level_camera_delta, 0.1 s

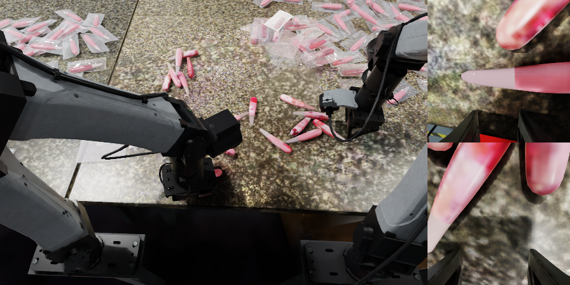R 341 556 401, -1 100 -2, 18 2 98, 52. L -59 556 225, -2 100 -1, 98 3 21, 33. Camera 570, -1 84 54, 100 2 0

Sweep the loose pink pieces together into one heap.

R500500500500500500499 L507495527503514499501
